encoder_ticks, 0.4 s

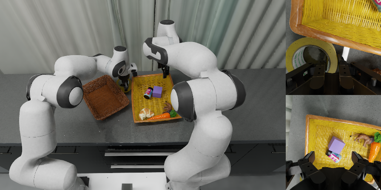R joints 2 6 6 -110 -1 116 39, 580 -224 204, 0 0 -100, -97 -24 0, 85. L joints -12 33 -15 -97 10 128 -1, 607 15 40, -1 0 -100, -97 -26 1, 21. Camera -218 -88 982, 62 -1 -78, -4 -100 -1
2069,2118,2115,796,2041,3369,2489,85,1910,2418,1877,939,2165,3506,2035,21

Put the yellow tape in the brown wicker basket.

2069,2118,2115,796,2041,3369,2489,85,1908,2428,1882,962,2165,3498,2035,0
